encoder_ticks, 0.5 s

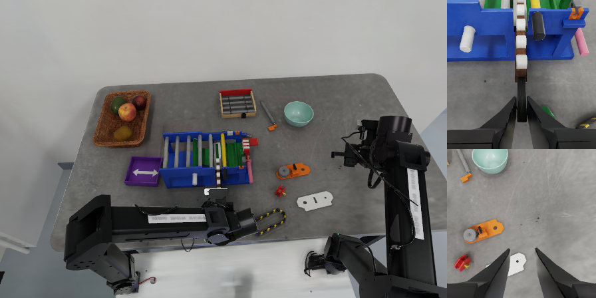R joints -20 55 64 -63 -8 -6, 237 -375 233, 54 -11 -83, -20 -98 0, 29. L joints -79 94 59 -43 -43 -72, 178 21 103, 69 -2 -72, -4 -100 -1, 10. Camera -134 23 865, 57 -4 -82, -8 -100 -1
1815,2674,2776,1333,1961,1982,29,1144,3115,2721,1558,1564,1225,10

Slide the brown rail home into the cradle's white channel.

1815,2674,2776,1333,1961,1982,28,1175,3116,2721,1587,1572,1267,0
